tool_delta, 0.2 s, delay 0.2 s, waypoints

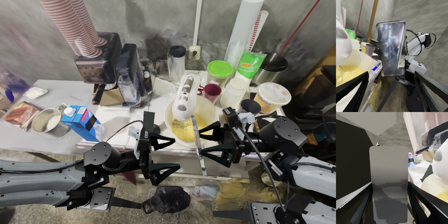R 82 372 162, -100 -6 0, -3 43 90, 75. L -4 402 144, 99 -8 15, 11 -39 -91, 98. Camera 626, -4 81 59, 100 4 0

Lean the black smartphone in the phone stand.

R518493507503503497493 L505505506497501499501
